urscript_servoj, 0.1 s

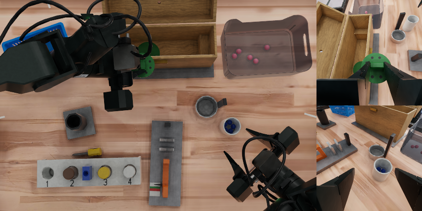R joints 31 84 32 -18 55 65, -4 -179 80, 62 57 -54, 70 -71 5, 66. L joints 25 96 67 -19 10 18, 164 41 145, 13 -67 -73, -99 -9 -10, 22. Camera 2 1 858, 11 0 -99, 0 -100 0
servoj([0.5380, 1.4591, 0.5550, -0.3199, 0.9625, 1.1321]) # right
rq_move(44) # right
servoj([0.4345, 1.6748, 1.1720, -0.3278, 0.1697, 0.3203]) # left
rq_move(186) # left

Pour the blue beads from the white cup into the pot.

servoj([0.5659, 1.5963, 0.6748, -0.5143, 1.0231, 1.3939]) # right
rq_move(45) # right
rq_move(255) # left
